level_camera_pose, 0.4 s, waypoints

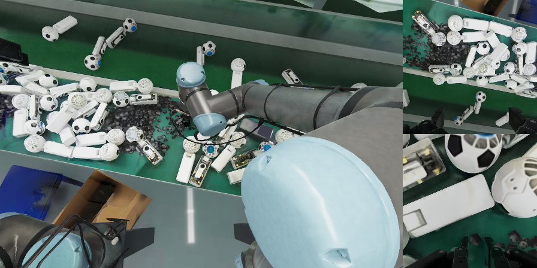R -14 745 354, 0 100 0, -85 0 -52, 25. L -377 326 287, -2 88 48, -100 1 -5, 88. Camera 760, 3 92 39, 100 -3 0
R496686338500600500415500448025 L406582322498588548400501495088

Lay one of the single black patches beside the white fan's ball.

R496686338500600500415500448026
